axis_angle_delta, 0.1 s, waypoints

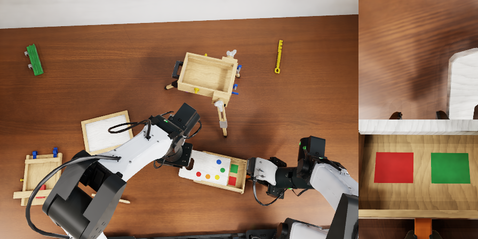R 179 -190 19, 17 63 -76, 96 -27 0, 9. L 240 31 26, -3 -11 -99, -26 -96 12, 21. Camera 27 32 896, 37 -2 -93, -5 -100 0

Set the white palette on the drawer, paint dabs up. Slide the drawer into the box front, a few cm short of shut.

right position: 0.0 0.3 -0.1; rotation: 0.28 0.70 0.66 0.7; gripper: 0.0
left position: -0.5 -1.7 -0.1; rotation: 0.05 -0.30 0.95 0.9; gripper: 2.2
